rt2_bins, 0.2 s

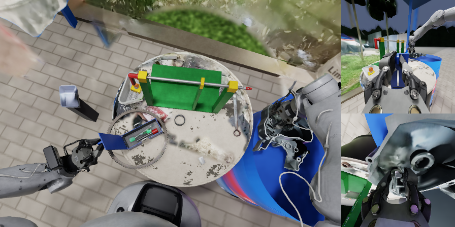R 533 -341 57, -5 9 -99, -65 -76 -3, 32. L 250 233 182, 61 -62 49, -71 -70 0, 6. Camera 233 -4 805, 27 8 -96, 28 -96 0

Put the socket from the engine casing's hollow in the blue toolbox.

0 129 128 128 128 128 128 255 128 128 128 128 128 128 255
